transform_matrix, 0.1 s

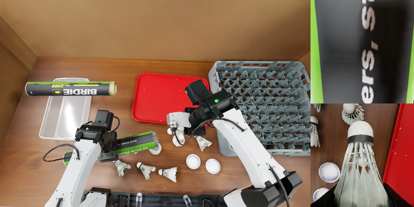R 275 -68 216, -3 24 -97, 100 10 -1, 41. L 200 228 123, -1 -5 -100, 98 18 -2, 67. Camera 75 54 891, 41 0 -91, 3 -100 1
right matrix: -0.092 0.995 -0.031 0.275 0.967 0.097 0.236 -0.068 0.238 -0.008 -0.971 0.216; gripper: 0.041
left matrix: -0.184 0.983 -0.006 0.200 0.981 0.184 -0.055 0.228 -0.053 -0.016 -0.998 0.123; gripper: 0.067

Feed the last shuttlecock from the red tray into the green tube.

right matrix: -0.173 0.983 -0.067 0.253 0.945 0.185 0.269 -0.029 0.276 -0.017 -0.961 0.208; gripper: 0.037
left matrix: -0.185 0.983 -0.006 0.200 0.981 0.184 -0.055 0.228 -0.053 -0.016 -0.998 0.123; gripper: 0.026
